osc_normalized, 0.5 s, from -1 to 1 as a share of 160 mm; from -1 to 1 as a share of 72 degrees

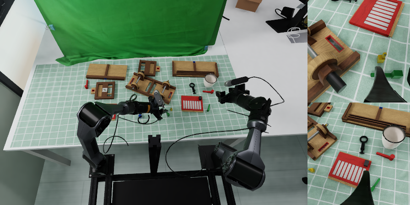R 263 -319 235, 72 19 -67, 25 -97 -1, 63. L 270 -38 72, 27 -72 -64, -94 -34 -1, 34. Camera -170 45 951, 48 -3 -88, -5 -100 1

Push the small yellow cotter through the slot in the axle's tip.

[0.000, 0.000, 0.000, 0.001, 0.000, -0.001, -0.28, 0.066, -0.137, -0.125, 0.004, 0.003, 0.008, 0.29]
